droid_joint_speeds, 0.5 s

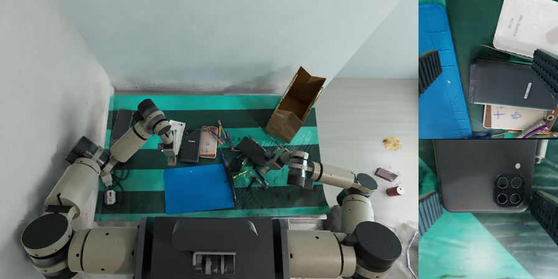R joints 146 -68 12 106 53 -85 -153, 349 -254 6, 14 17 -98, 78 -62 0, 75. L joints -144 -92 -43 76 -39 -115 36, 366 164 85, 0 0 -100, 100 4 0, 76. Camera 72 13 1226, 30 0 -95, 2 -100 1

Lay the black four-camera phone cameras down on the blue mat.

[0.06, -0.01, -0.06, -0.03, 0.03, 0.04, 0.02, 0.00, 0.00, 0.00, 0.00, 0.00, 0.00, 0.00, 0.00, 0.00]
